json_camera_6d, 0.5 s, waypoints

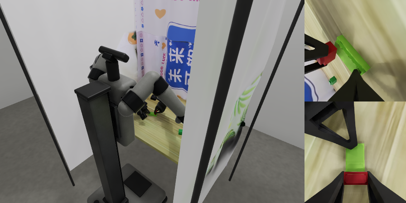R 30 76 1431, -55 56 62, 33 -54 78, 30. L -25 85 1449, 67 40 62, -70 62 35, 0. Camera 912, 0 -83 -56
{"right": {"position": [0.030, 0.076, 1.431], "rotation": [-0.765, -0.634, -0.112, 0.331, -0.536, 0.777], "gripper": 0.030}, "left": {"position": [-0.025, 0.085, 1.449], "rotation": [0.245, 0.673, -0.698, -0.699, 0.622, 0.353], "gripper": 0.000}}

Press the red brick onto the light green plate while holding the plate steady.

{"right": {"position": [0.030, 0.082, 1.433], "rotation": [-0.766, -0.634, -0.104, 0.336, -0.533, 0.777], "gripper": 0.025}, "left": {"position": [-0.027, 0.086, 1.450], "rotation": [0.247, 0.669, -0.701, -0.710, 0.617, 0.339], "gripper": 0.000}}
